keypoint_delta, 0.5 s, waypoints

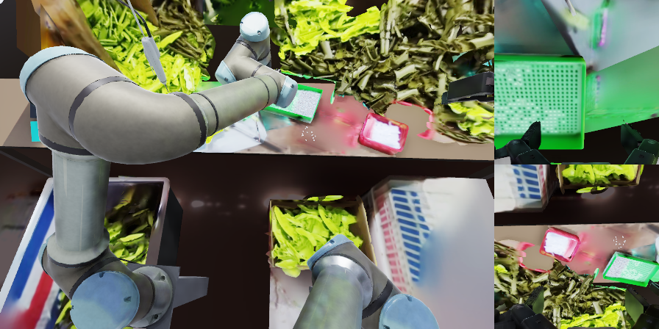R 390 331 284, 4 87 50, -100 0 8, 88. L 43 673 685, 11 94 33, -95 0 33, 87. Camera 763, -2 90 44, 100 3 0

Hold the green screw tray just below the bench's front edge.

L497523505536502487466501510
